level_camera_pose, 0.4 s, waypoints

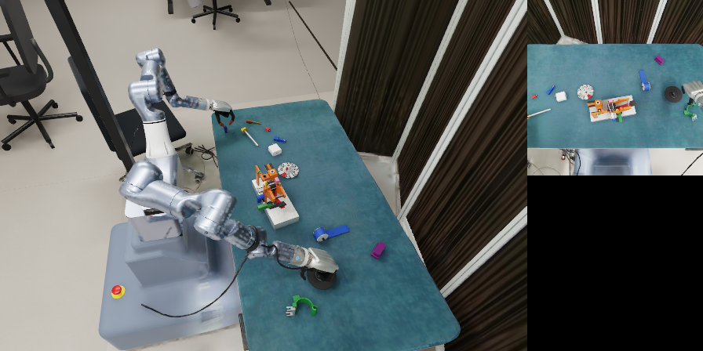R 160 1031 464, -25 96 11, 93 20 31, 58, tips -25 89 118, -39 136 135, -34 77 77, -48 82 64, -65 80 58. L -202 1070 1313, 20 91 -36, 87 1 50, 28, tips -5 98 116, 12 119 146, 13 82 71, 32 78 72, 49 80 66. Camera 1142, -1 75 67, 100 1 0
R540758366475596511593520531058t500500500i500500500m500500500r500500500l500500500 L449768578520591464587501550028t500500500i500500500m500500500r500500500l500500500

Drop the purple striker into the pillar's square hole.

R540758366475596510593520531063i500499500 L447769583519592466587501550034t500500499i500499500
